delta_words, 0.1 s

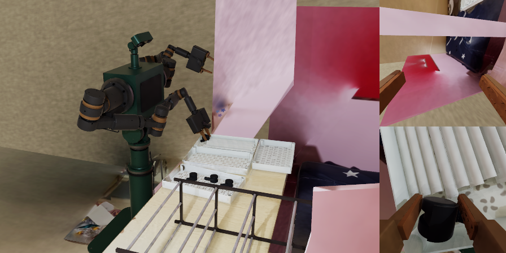R 96 779 1971, 45 88 -12, -53 16 -84, 35. L 135 441 2264, 89 35 -31, -32 94 14, 72. Camera 814, 0 34 94, 100 0 0

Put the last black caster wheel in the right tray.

R right 1 up 38 near 10 ccw 1 close 12 L tipaway 0 close 1
